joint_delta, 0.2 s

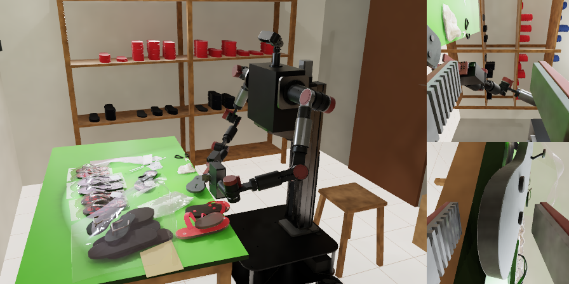R joints 106 -71 -145 -73 16 -11 -80, 360 -44 7, 69 70 -18, 14 11 98, 42. L joints -110 -67 114 -65 -121 79 12, 429 192 157, 0 -100 -2, -1 -2 100, 42. Camera 953 1674 868, -33 -88 -34, -94 35 0

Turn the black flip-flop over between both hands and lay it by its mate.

R537502455560496402531496 L500500500500500500500499
